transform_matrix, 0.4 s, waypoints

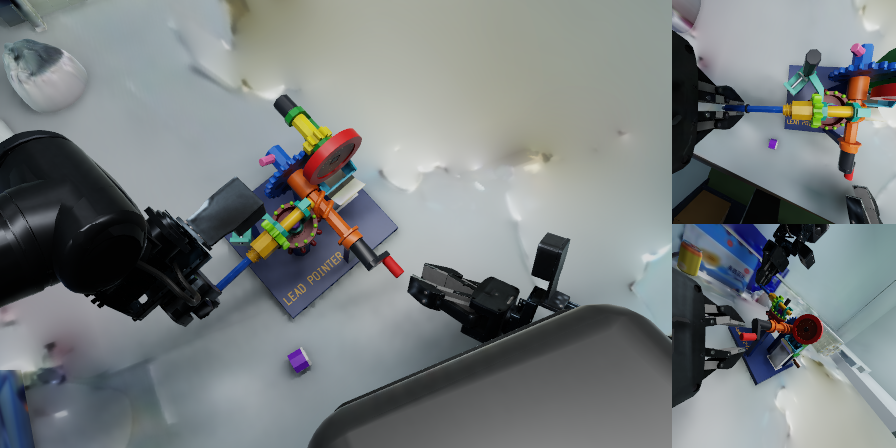R 226 -115 136, 72 61 -34, 25 -68 -69, 36. L 304 173 193, -8 -3 -100, -92 -38 9, 10. Camera 164 42 907, 23 -9 -97, -36 -93 0
right matrix: 0.647 0.253 0.719 0.226 -0.411 -0.679 0.608 -0.115 0.642 -0.689 -0.335 0.136; gripper: 0.036
left matrix: 0.385 -0.919 -0.082 0.304 -0.923 -0.383 -0.033 0.173 -0.001 0.089 -0.996 0.193; gripper: 0.010

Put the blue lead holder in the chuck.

right matrix: 0.647 0.252 0.719 0.227 -0.411 -0.679 0.608 -0.115 0.642 -0.689 -0.336 0.137; gripper: 0.035
left matrix: 0.384 -0.920 -0.080 0.307 -0.923 -0.383 -0.034 0.165 0.001 0.087 -0.996 0.193; gripper: 0.000
